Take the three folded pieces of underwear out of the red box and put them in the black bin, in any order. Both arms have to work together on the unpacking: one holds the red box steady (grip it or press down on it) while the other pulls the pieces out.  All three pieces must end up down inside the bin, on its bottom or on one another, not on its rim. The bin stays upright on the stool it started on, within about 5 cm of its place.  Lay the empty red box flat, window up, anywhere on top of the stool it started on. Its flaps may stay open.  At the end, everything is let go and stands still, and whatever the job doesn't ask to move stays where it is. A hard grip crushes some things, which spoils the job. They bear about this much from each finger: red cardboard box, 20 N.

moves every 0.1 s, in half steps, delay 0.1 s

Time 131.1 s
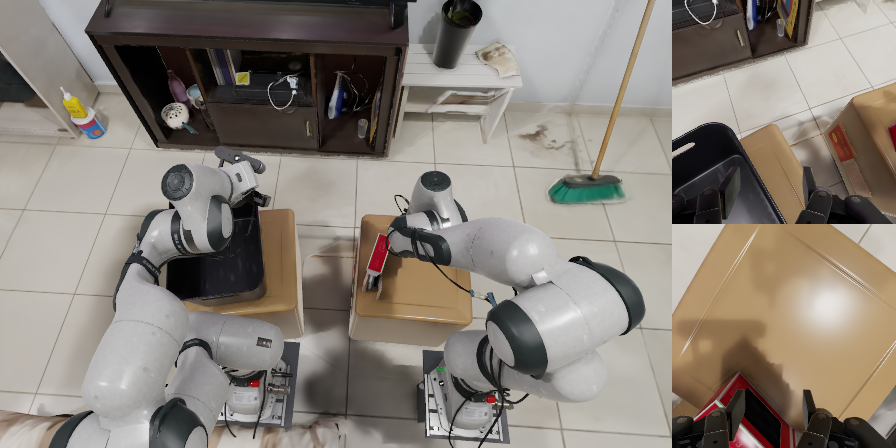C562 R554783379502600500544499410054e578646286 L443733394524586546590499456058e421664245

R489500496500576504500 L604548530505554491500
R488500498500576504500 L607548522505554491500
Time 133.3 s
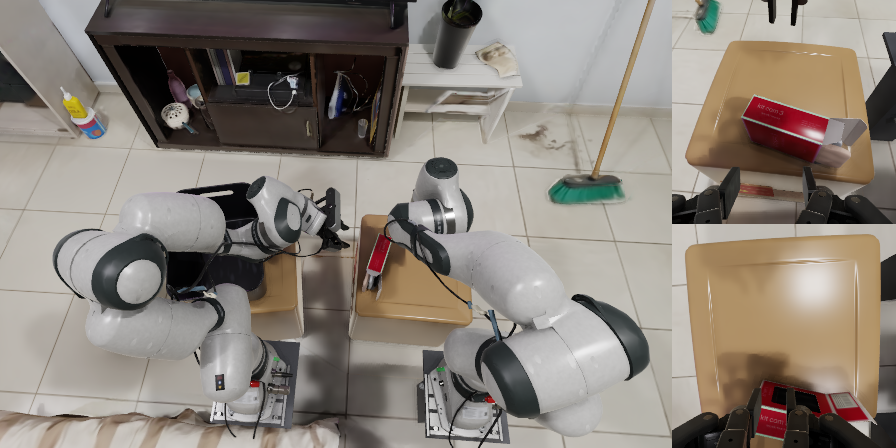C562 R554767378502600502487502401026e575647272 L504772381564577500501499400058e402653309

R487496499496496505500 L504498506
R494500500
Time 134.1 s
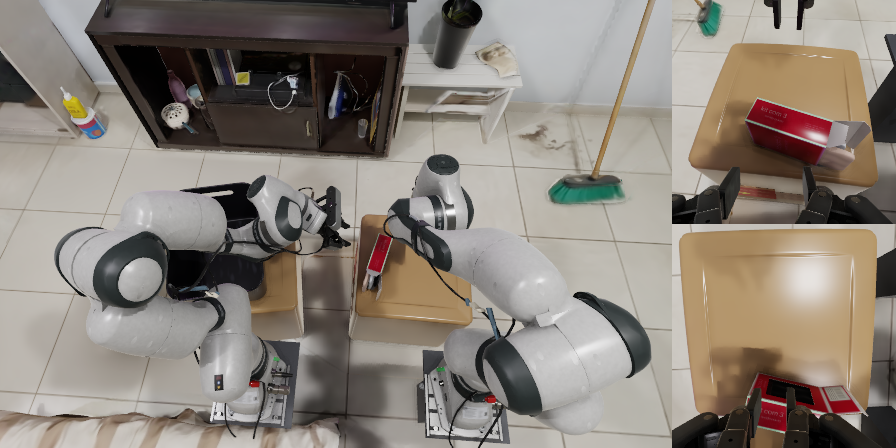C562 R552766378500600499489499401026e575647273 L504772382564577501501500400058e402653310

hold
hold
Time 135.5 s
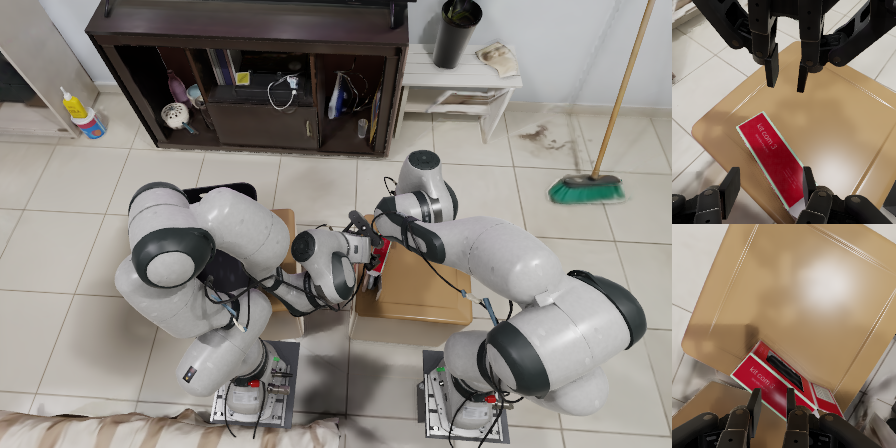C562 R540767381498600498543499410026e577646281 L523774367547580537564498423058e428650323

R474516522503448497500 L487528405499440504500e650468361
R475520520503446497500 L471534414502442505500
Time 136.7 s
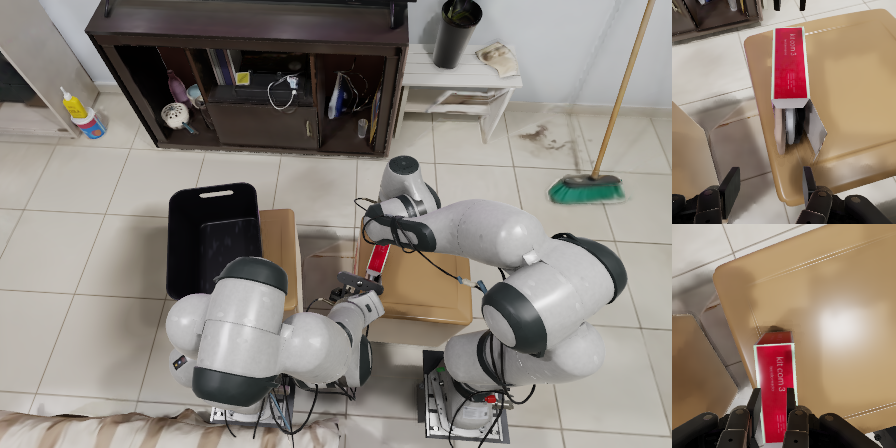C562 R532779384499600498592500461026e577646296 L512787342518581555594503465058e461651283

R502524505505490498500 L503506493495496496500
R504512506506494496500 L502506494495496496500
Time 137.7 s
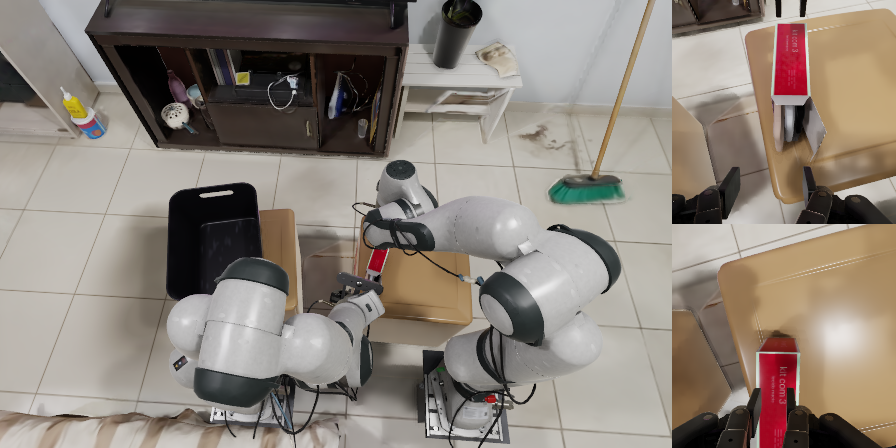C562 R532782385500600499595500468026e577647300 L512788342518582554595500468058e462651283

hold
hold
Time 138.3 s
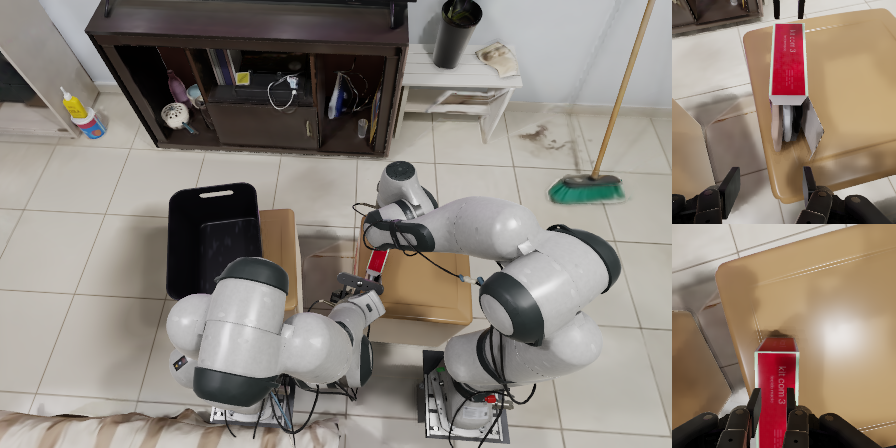C562 R532783385500600500594500467026e577647300 L513788341519582554594500467058e461651283

hold
hold
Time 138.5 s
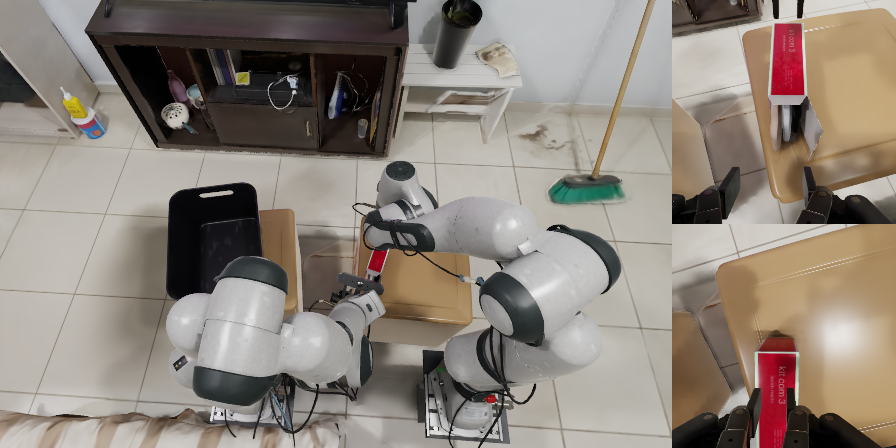C562 R532783385500600500594500467026e577647300 L513788341519582554594500467058e461651283

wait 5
R499518497 L501516513
R498538495 L507532526
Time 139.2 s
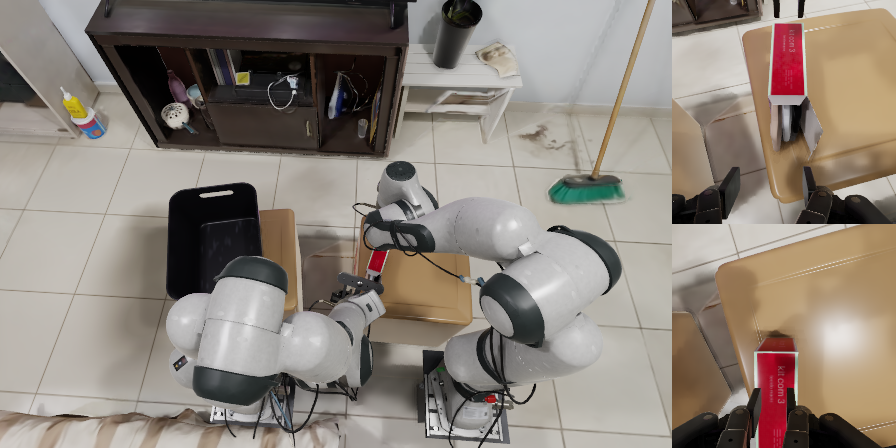C562 R532782385500600500594500467026e577647299 L513788341519582554594499467058e461651283

R497548497 L507544537
R494550498 L502548546
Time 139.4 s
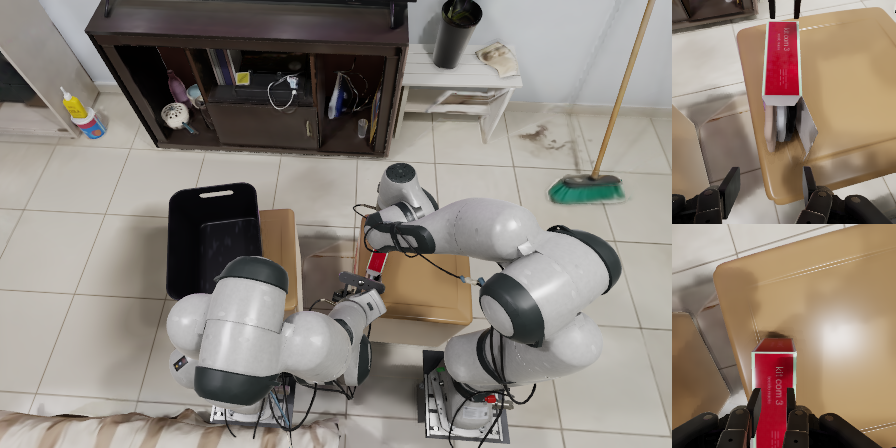C562 R533784385501600501594500467026e577647300 L515789342521583552594498466058e462651283

R491540501 L495538541507498505500
R490534503 L495532541507498505500
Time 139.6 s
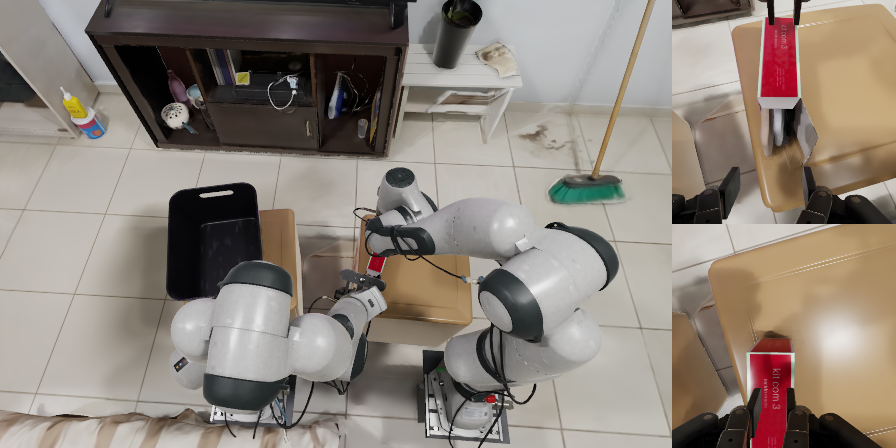C562 R533787384501600501594499467026e577647302 L516792344522583551594497466058e465652281

R492528505 L496528537507496505500
R492526505 L497526535505496504500e539526470
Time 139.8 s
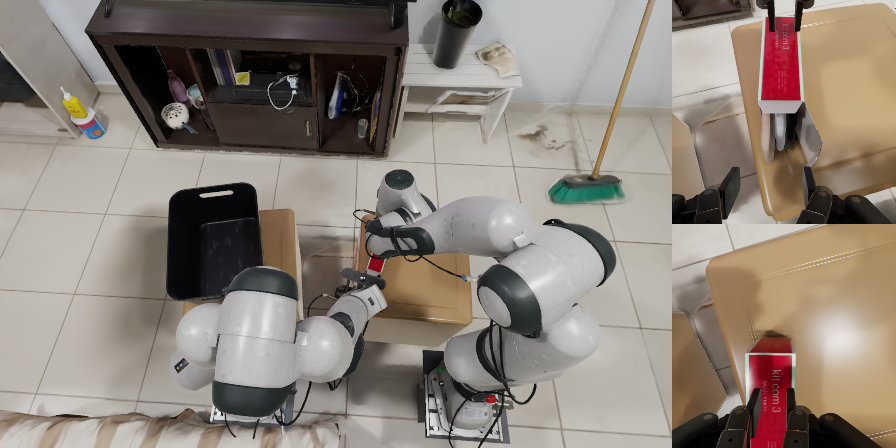C562 R533789384501600500594499467026e577648304 L517794347521583552594498465058e467654280

R493520506 L496520528505496504500
R494520504 L494518526505498504500
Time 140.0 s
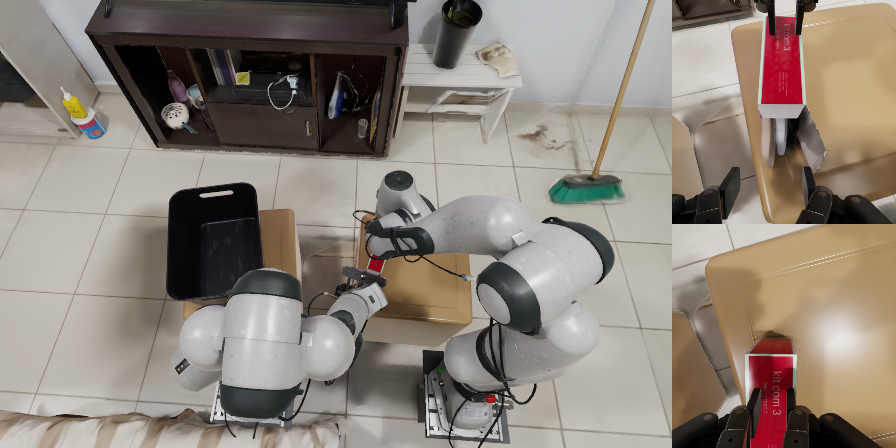C562 R533790384501600500594499467026e577648304 L517796348521583552594497466058e469654279

R495518502 L494516526505498504500
R497520503 L496516526505498504500
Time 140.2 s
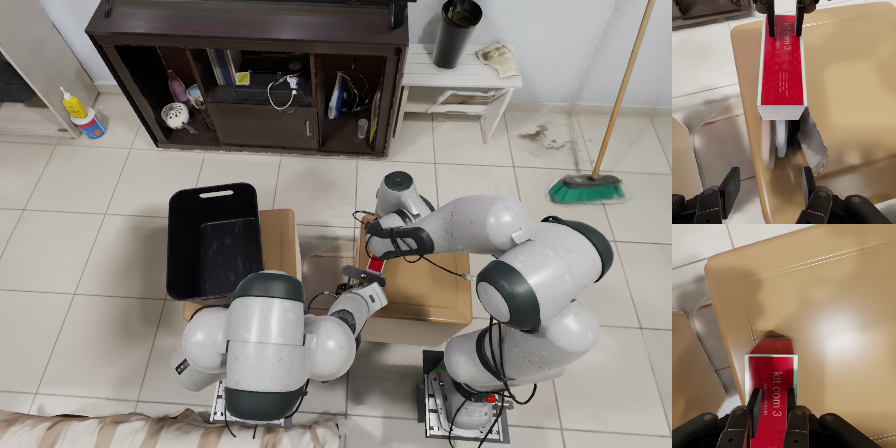C562 R533791384501600500594499467026e577648305 L517797349521583552594498466058e470655279

R497520501 L498516527505496504500
R497520501 L499518525505498504500
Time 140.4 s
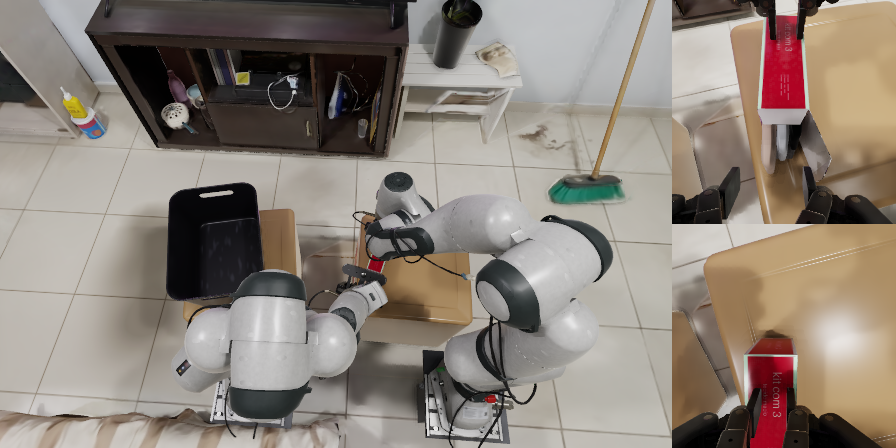C562 R533791384501600500594499467026e577648305 L517797350521583552594498466058e471655279

R497518503 L498516521505498504500
R497516503 L497512518505498504500
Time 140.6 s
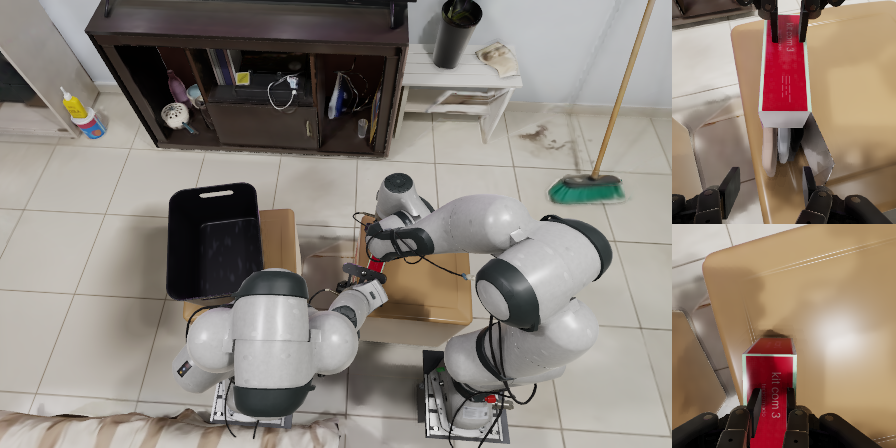C562 R533792383501600500594499467026e577648306 L517798351521583552594498466058e472656280

R497516503 L496508516506498502500
R497516503 L499506513506498502500
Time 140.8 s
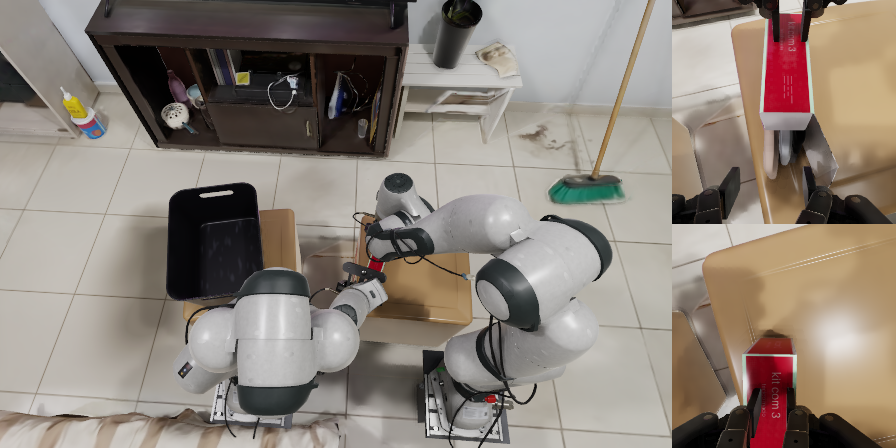C562 R533792383501600501594499467026e577648306 L517799352520583551594498466058e473656281

R497516503 L498506510506498502500
R497516503 L498504512507498503500
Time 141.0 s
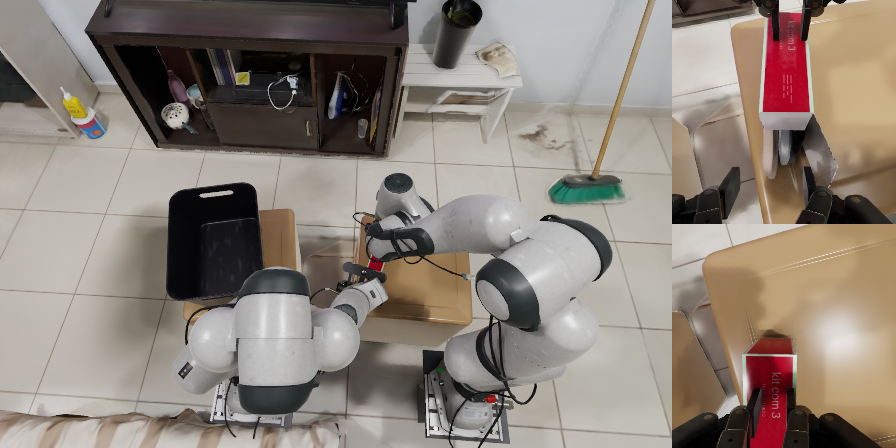C562 R533792383501600501594499467026e577648306 L517799352520583551594498466058e473656281

R497516503 L500502511507498503500
R497514503 L503500510506500502500
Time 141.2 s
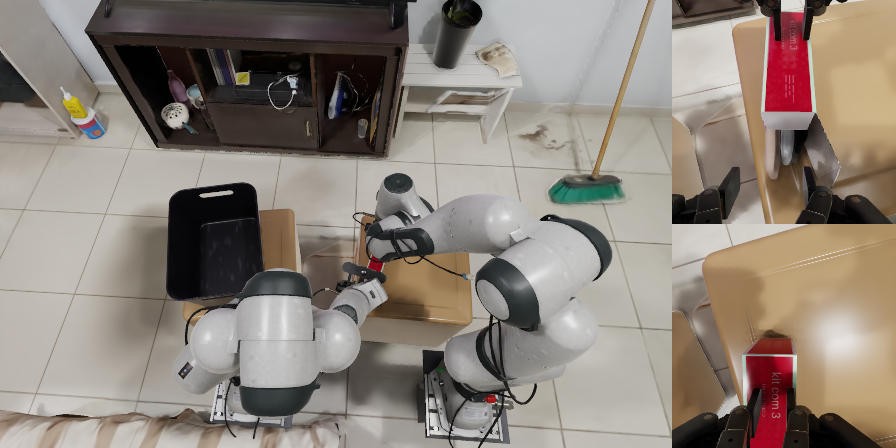C562 R533792383501600501594499467026e577648306 L517799352519583552594499466058e474657280

R497514503 L504498506
R497514503 L506496502
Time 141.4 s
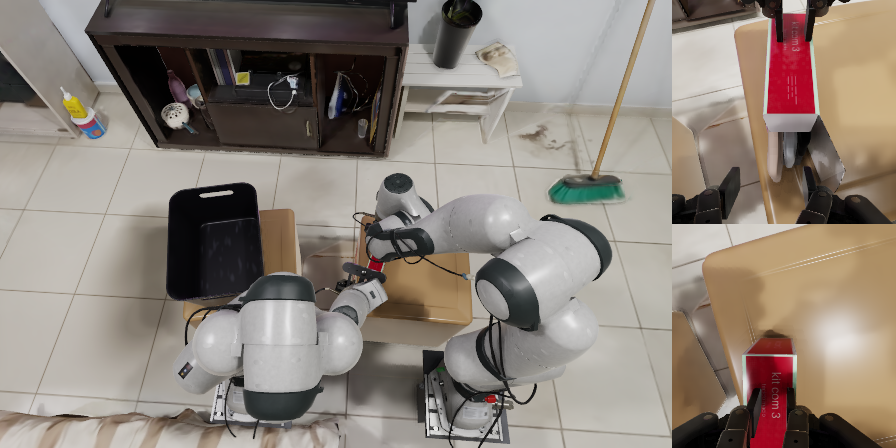C562 R533792383501600501594499467026e577648306 L517800353519583553594500466058e475658279

R497514503 L503496499
R497514503 L501498498
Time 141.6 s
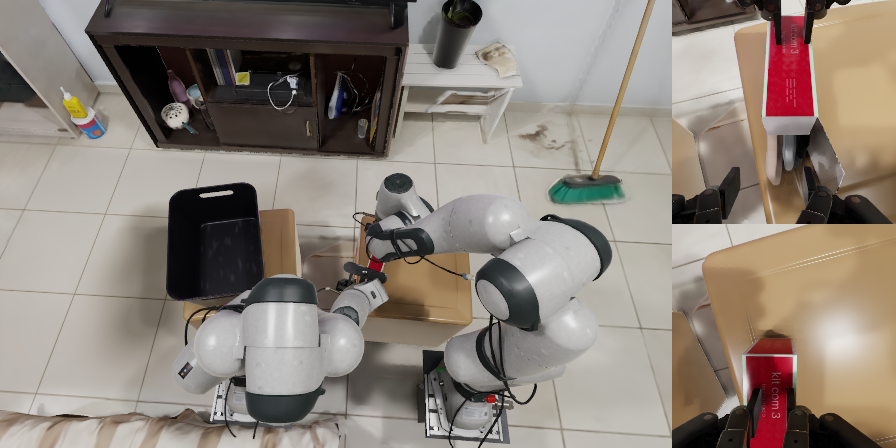C562 R533792383501600501594499467026e577648306 L517800354519582554594501466058e475658278

R497514503
R497514503
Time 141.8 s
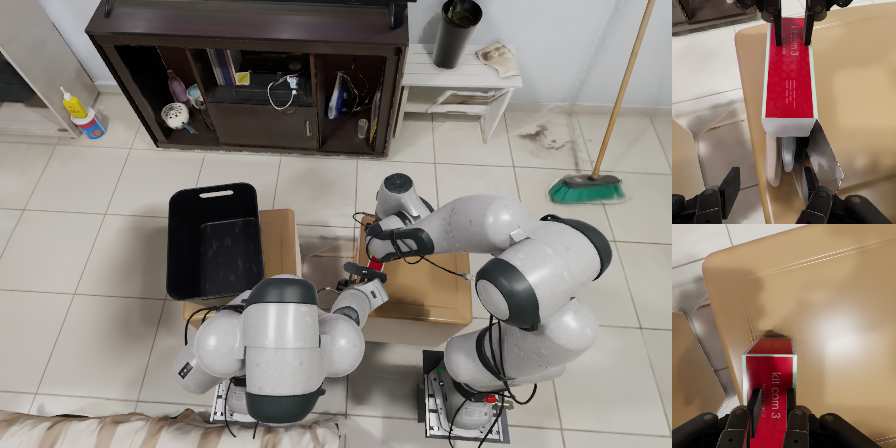C562 R533792383501600501594499467026e577648306 L517800354519582554594500467058e476658278

R497514503
R497514503
R497514503 L509504504
R497514503 L518512509
R497514503 L528518515
R497514503 L534524522
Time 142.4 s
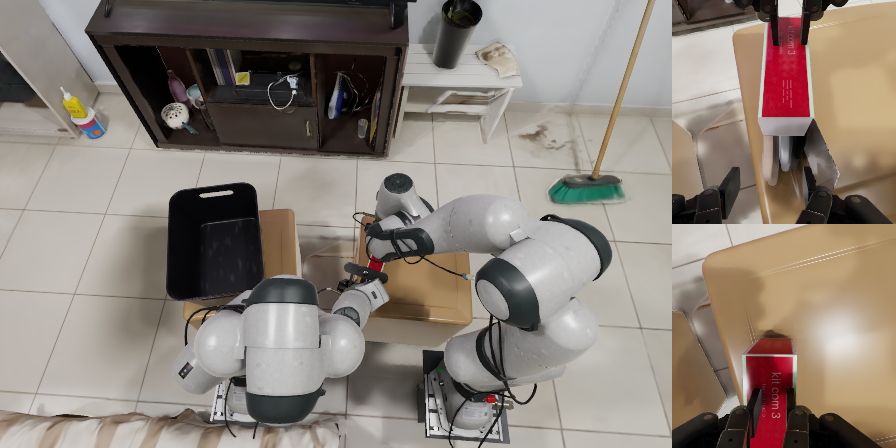C562 R533792383501600501594499467026e577648306 L519800353519582554594500466058e476659278

R497514503 L529528530
R497514503 L521530534
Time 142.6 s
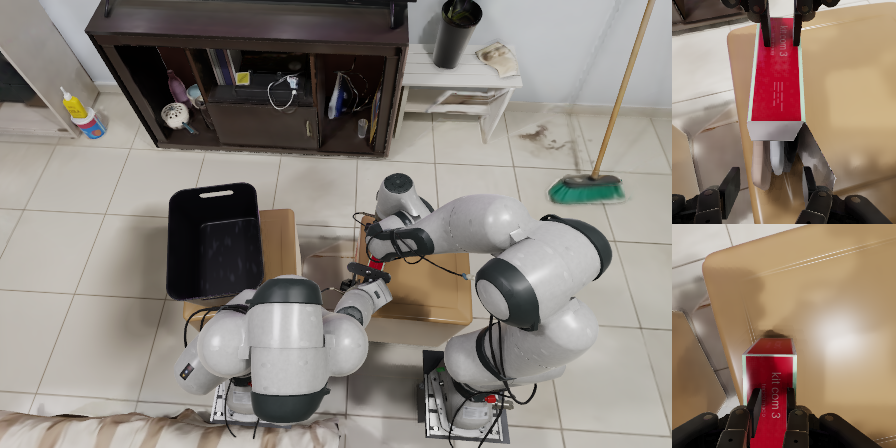C562 R533792383501600501594499467026e577648306 L521801354520582554594500466058e478660279

R497514503 L512530535
R497514503 L510530536
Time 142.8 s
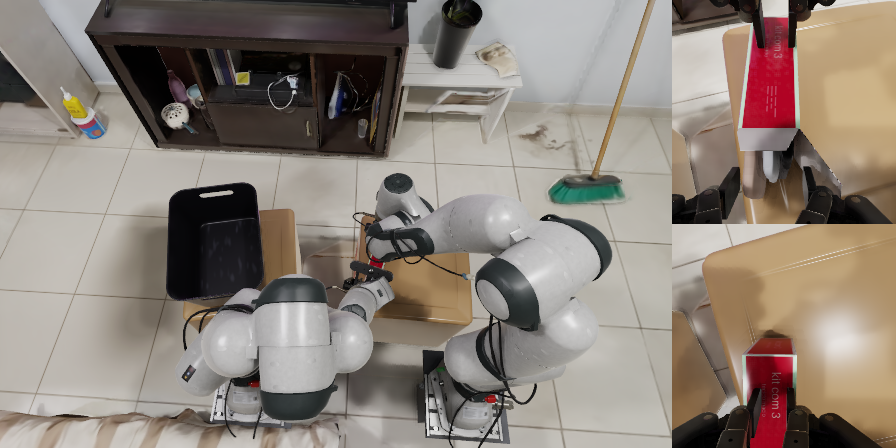C562 R533792383501600501594499467026e577648306 L522802356520582554594500466058e480661280

R497514503 L507522526
R497514503 L504518519
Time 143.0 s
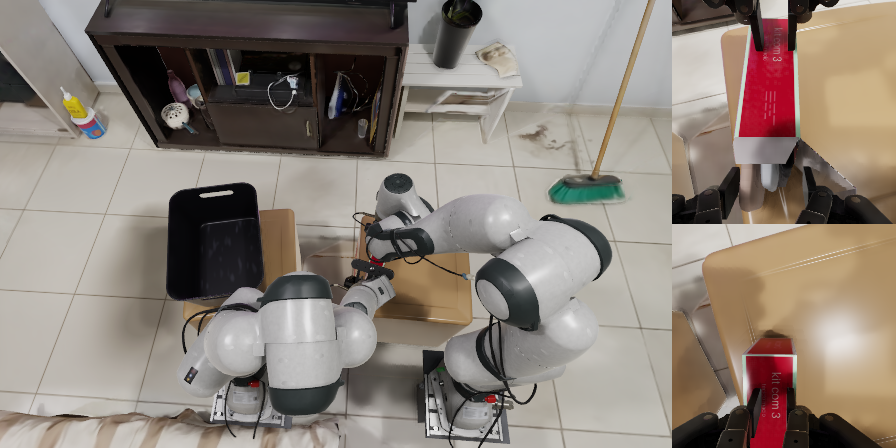C562 R533792383501600501594499467026e577648306 L523804358520582554594500466058e482662281

R497512503 L498516512499498502460
R497512503 L500514506499500502460
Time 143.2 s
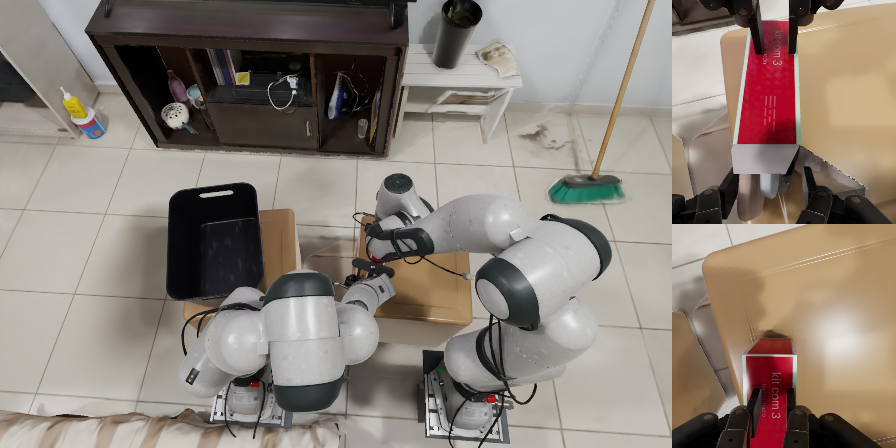C562 R533792383501600501594499467026e577648306 L523804359519582554594500467055e484663282

R497512503 L502510505500500500460
R497512503 L502508505500500500460
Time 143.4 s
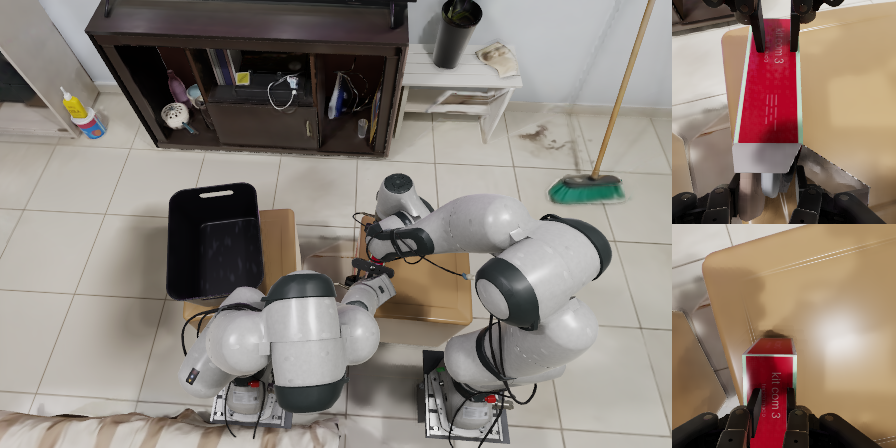C562 R533792383501600501594499467026e577648306 L523805359519582554594500467036e484663282

R497512503 L502506507500500500463
R497512503 L500506506499500502473
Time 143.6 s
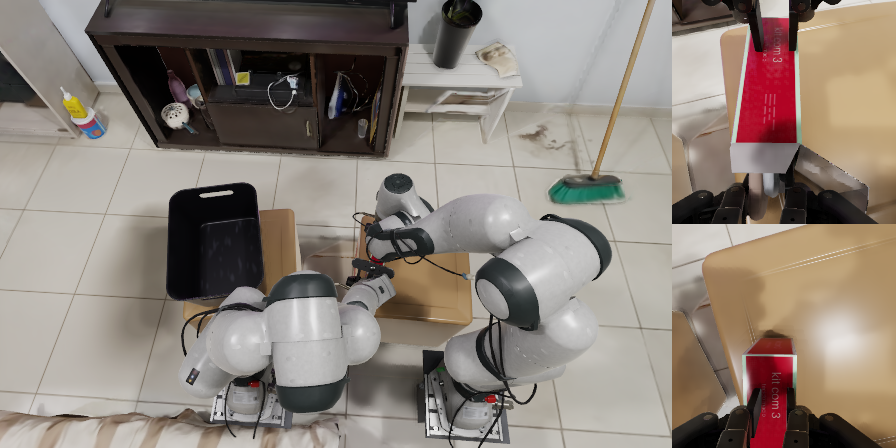C562 R533792383501600501594499467026e577648306 L523805359519582554594500467026e484663282

R497512503 L499506504499500502475
R497512503 L499506504499500502475
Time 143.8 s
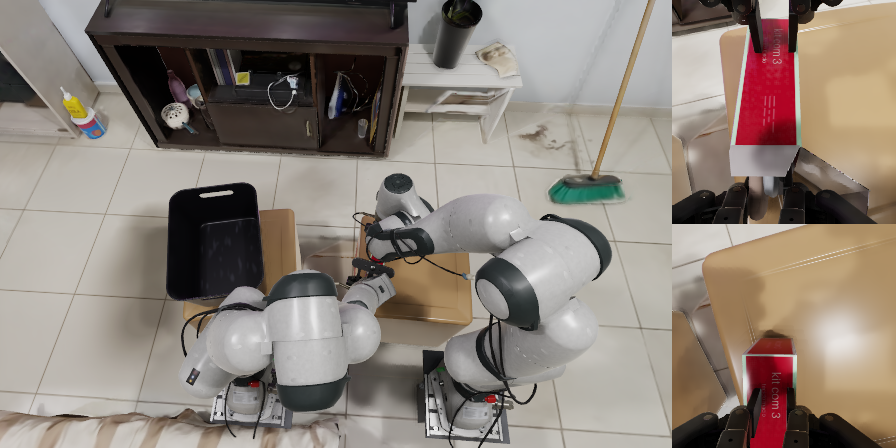C562 R533792383501600501594500467026e577648306 L524805359520582554594500466025e485663282

R497512503 L497506501499500502475
R497512503 L497506501
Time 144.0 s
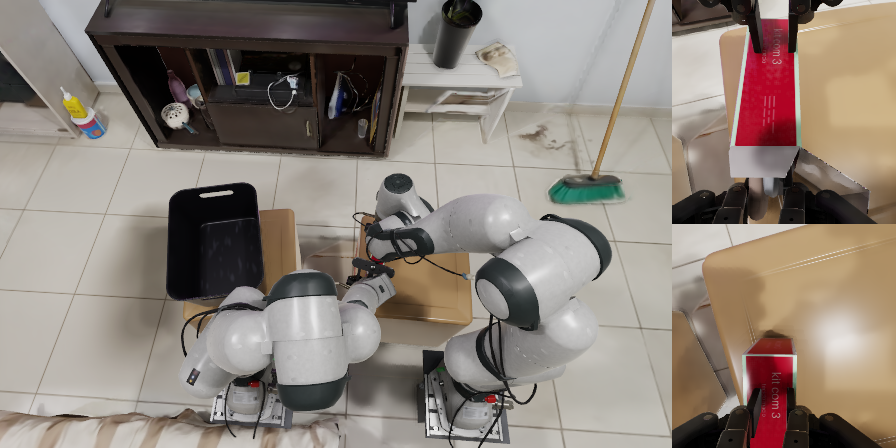C562 R533792383501600501594500467026e577648306 L524805360520582554594500466025e485663283

R497512503 L497504501
R497512503 L497504501
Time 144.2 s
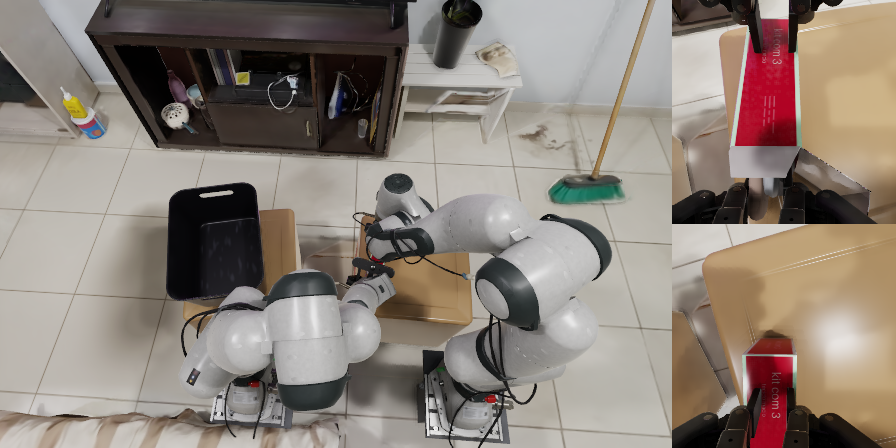C562 R533792383501600501594500467026e577648306 L524805360520582554594500466025e485664283

R497512503 L497504501
R497512503 L492500482
R497512503 L484498464
R497512503 L474496434
R497512503 L464496409
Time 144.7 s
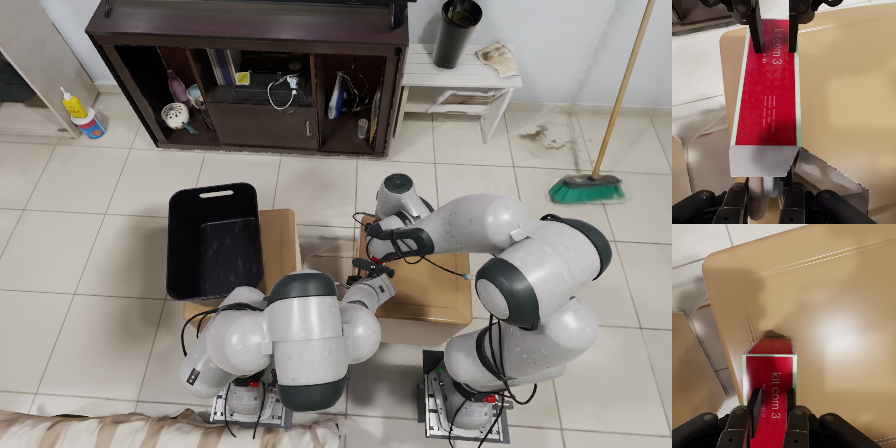C562 R533792383501600501594500467026e577648306 L523805359520582555594500467025e484664282

R497512503 L462496408
R497512503 L458496404
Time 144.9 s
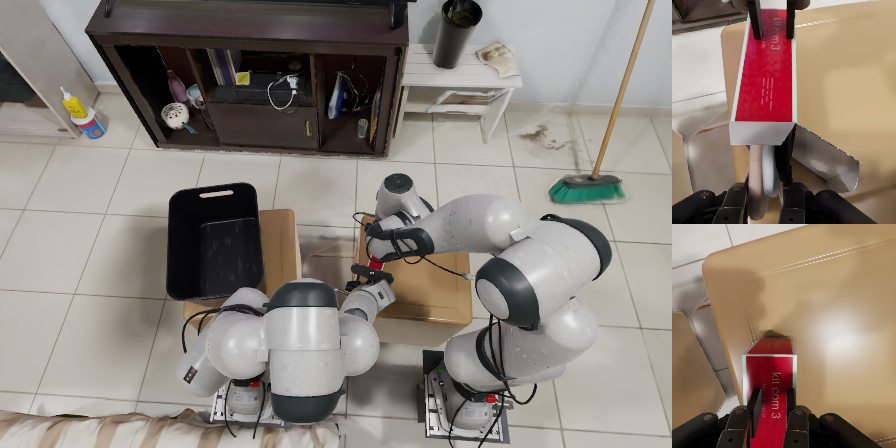C562 R533792383501600501594500467026e577648306 L522805354519581555594500467025e483664277

R497512503 L456496404
R497512503 L460496416
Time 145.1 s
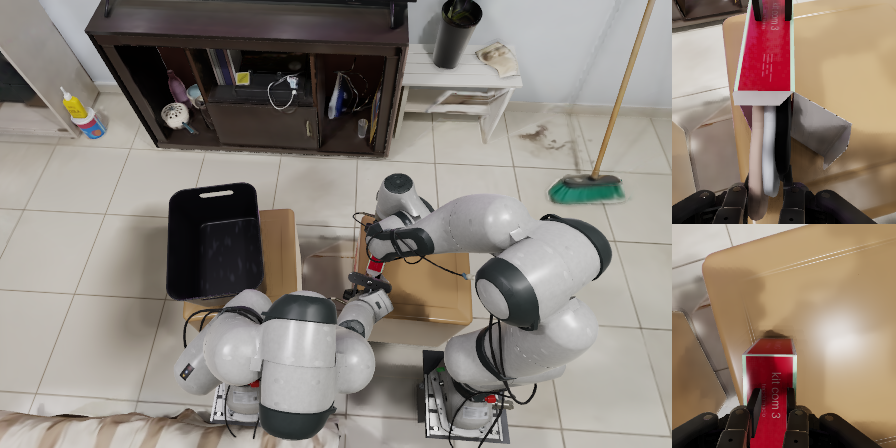C562 R533792383501600501594500467026e577648306 L520805346519581555595500468025e480664271

R497512503 L458494413
R497512503 L457494413
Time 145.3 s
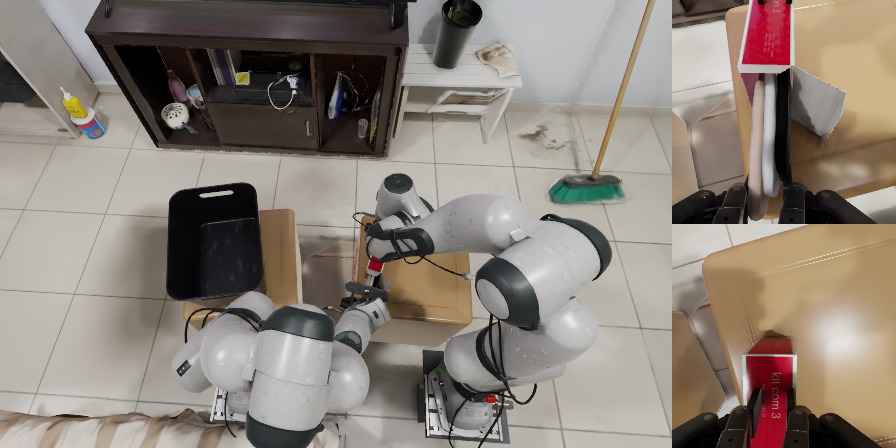C562 R533792383501600501594500467026e577648306 L518805342519581555595499468025e478664267

R497512503 L440482434494498504490
R497512503 L427470455490496505490
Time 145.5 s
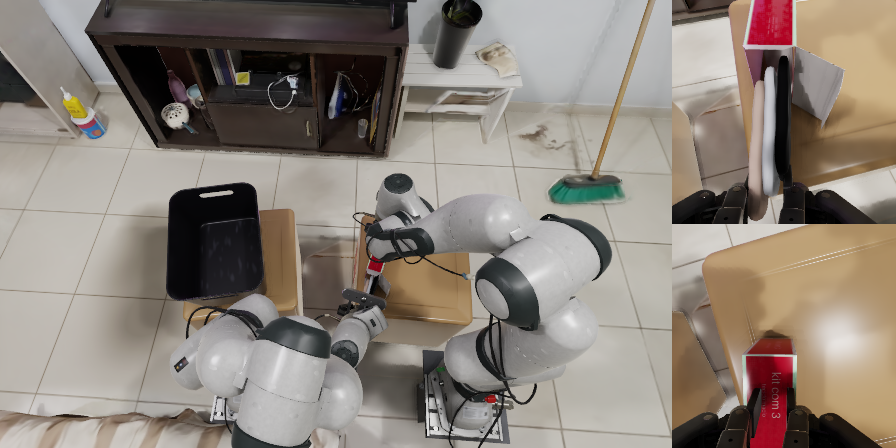C562 R533792383501600501594500467026e577648306 L516805336519581555595500469025e475664263

R497512503 L423456489488492504490
R497512503 L424446514481492504490e426416619
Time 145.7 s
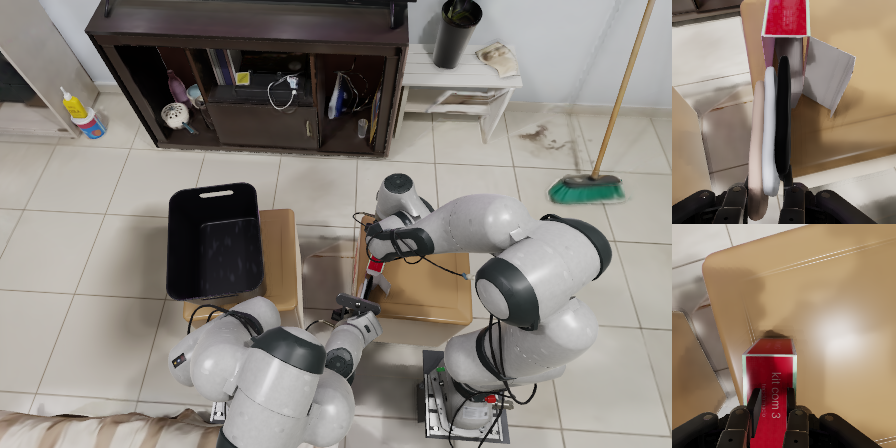C562 R533792383501600501594500467026e577648306 L511804334517581557596501471025e472663261

R497512503 L433450519480492503490
R497490503 L434438537478494502490
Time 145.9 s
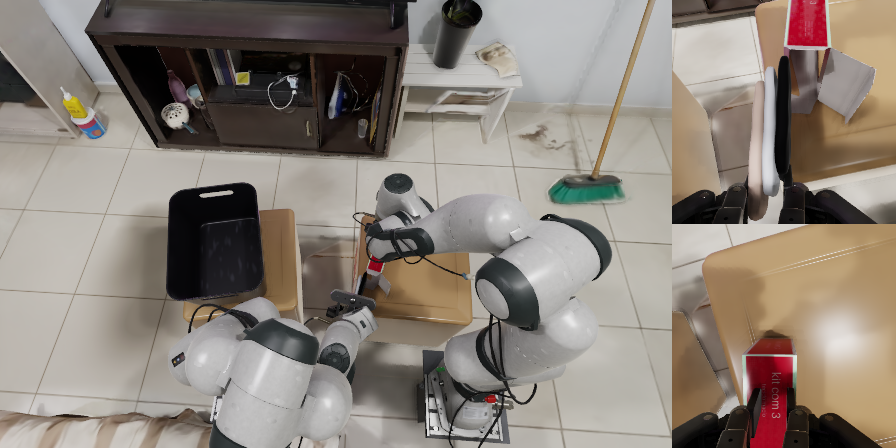C562 R533792383501600501594500467026e577648306 L507800337514581557596501474025e469660264

R497468503 L433430551476494501490
R497462503 L440436550476494501490
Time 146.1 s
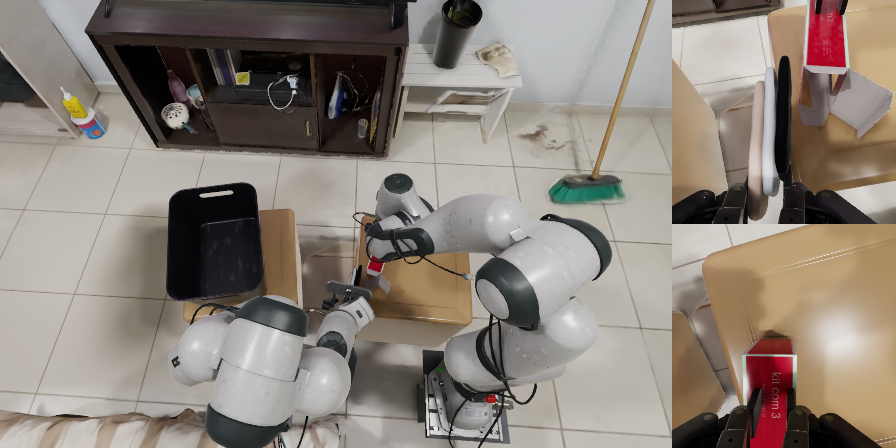C562 R533792384501600501594500467026e577648306 L504796342512582556597502476025e466655273

R497460501 L448450534476496501490
R499460497 L461466513477498500490
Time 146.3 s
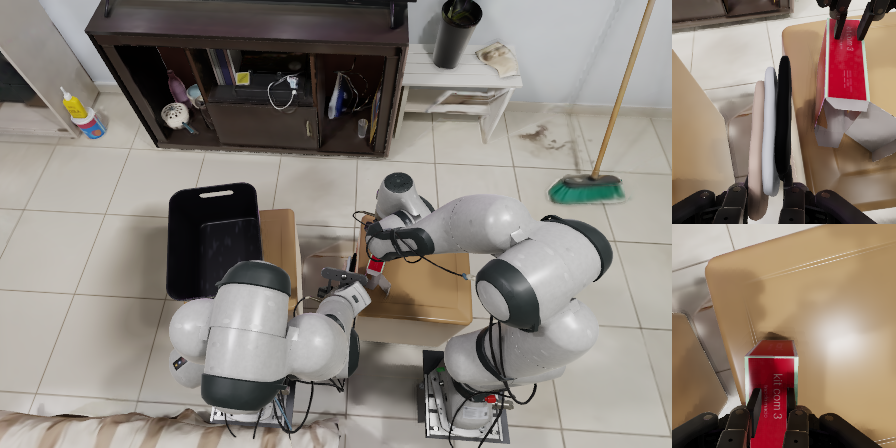C562 R532791384501600502594500466026e577648305 L500791349510583555598502479025e462651284

R498462495 L473476498479500498490
R498464493 L479482492483502500490
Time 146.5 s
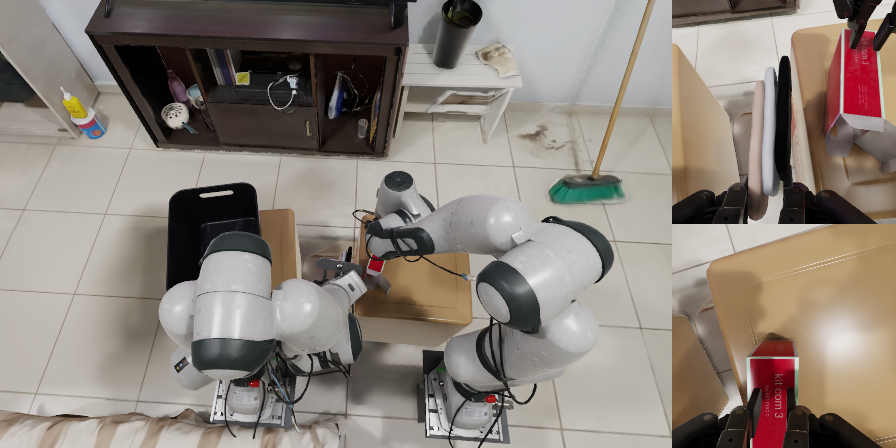C562 R532790385501600502594500466026e577648304 L497788352509585552598502480025e456648294

R498466493 L482486491485502501490
R497468492 L484488492487502499490
